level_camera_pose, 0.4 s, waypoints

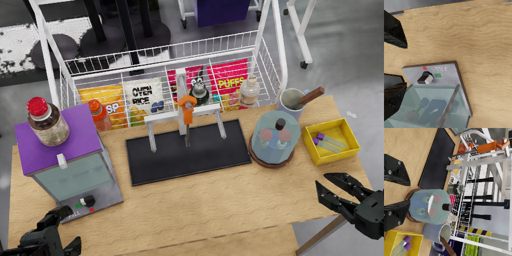R 302 829 315, -50 49 71, 82 0 58, 26. L -283 926 238, 20 81 55, -22 -51 83, 59. Camera 1088, 0 88 48, 100 0 0
R576707329450549571582500558026 L429731310520581555478449583059

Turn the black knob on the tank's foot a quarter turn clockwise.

L431729307521580555478449583060
